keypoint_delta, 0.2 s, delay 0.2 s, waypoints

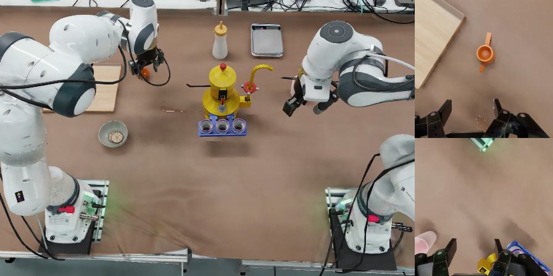R 286 896 548, -2 100 2, -76 0 -65, 62. L -249 1033 798, -14 99 -2, 82 13 56, 69. Camera 1158, -1 90 44, 100 1 0

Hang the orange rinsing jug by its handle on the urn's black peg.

R504508489507499506503502497 L486524497498487548481498557
